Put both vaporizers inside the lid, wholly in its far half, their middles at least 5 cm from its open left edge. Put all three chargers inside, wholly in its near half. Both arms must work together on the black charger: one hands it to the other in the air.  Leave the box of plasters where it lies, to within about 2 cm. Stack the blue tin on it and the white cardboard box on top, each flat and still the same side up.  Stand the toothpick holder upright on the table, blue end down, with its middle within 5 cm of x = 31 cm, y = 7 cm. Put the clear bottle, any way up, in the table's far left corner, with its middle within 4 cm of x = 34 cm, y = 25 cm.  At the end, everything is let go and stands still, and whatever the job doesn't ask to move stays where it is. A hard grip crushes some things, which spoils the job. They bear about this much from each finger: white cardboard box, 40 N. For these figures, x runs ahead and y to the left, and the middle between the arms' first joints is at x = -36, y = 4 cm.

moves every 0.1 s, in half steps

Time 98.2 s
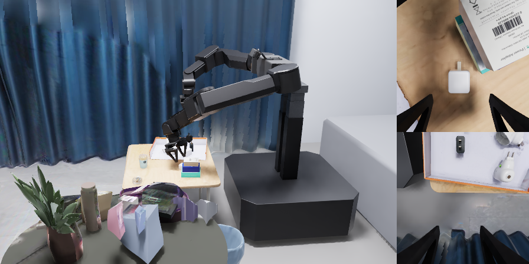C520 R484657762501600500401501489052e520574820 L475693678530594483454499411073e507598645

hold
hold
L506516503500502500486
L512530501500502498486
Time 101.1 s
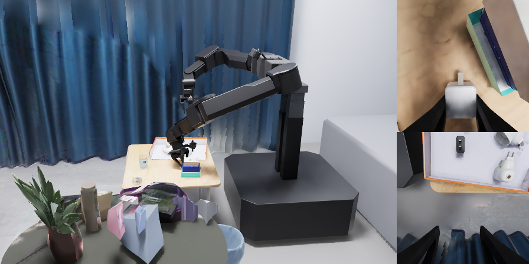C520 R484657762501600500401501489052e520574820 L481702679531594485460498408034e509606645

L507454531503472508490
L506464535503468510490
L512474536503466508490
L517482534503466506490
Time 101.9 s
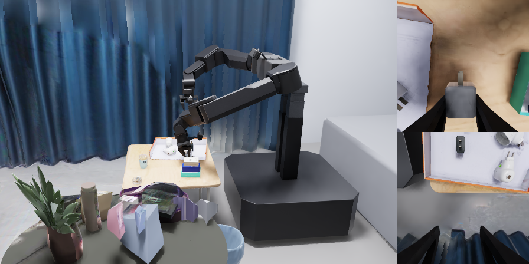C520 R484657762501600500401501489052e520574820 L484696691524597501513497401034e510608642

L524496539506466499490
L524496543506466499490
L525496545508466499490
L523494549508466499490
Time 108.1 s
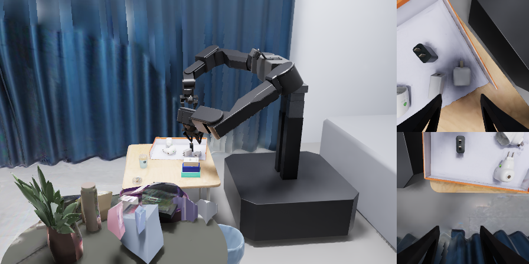C520 R484657762501600500401501489052e520574820 L495683712518594529585500447050e517624635

hold
hold
hold
hold
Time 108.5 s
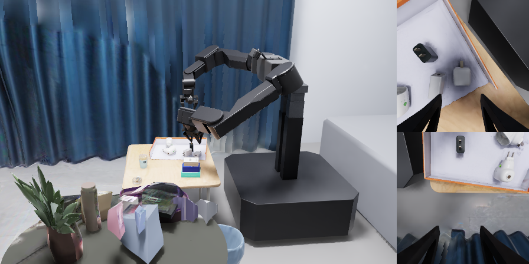C520 R484657762501600500401501489052e520574820 L495683712518594529585500447050e517624635

done
